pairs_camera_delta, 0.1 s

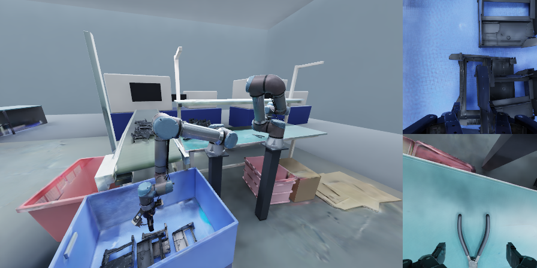R 670 -31 1424, -11 87 48, -86 16 -49, 88. L -324 599 827, 0 95 31, 42 28 -86, 44. Camera 473, 0 -95 -30

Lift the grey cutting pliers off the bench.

R: position x=-1 y=+29 z=+14 rotation rx=+0.0 ry=+0.0 rz=+0.0 | L: position x=-1 y=-69 z=-20 grip=+1
